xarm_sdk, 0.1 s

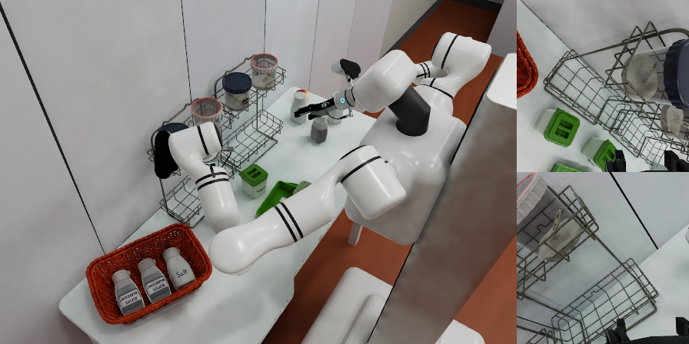R 376 -252 177, 74 11 -66, -34 -79 -51, 61. L 403 175 312, 39 -51 -76, 45 -62 65, 51. Camera -144 757 1102, 39 -56 -73, -82 -58 1
right.set_servo_cartesian([375.6, -252.1, 176.7, -142.1, -33.4, -46.4])
right.set_gripper_position(838)
left.set_servo_cartesian([403.5, 174.5, 312.4, 139.8, -0.8, 36.7])
left.set_gripper_position(699)

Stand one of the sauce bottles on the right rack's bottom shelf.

right.set_servo_cartesian([331.8, -290.0, 159.7, -157.9, -48.0, -36.8])
right.set_gripper_position(845)
left.set_servo_cartesian([394.2, 225.9, 271.5, 146.9, -6.4, 25.7])
left.set_gripper_position(707)
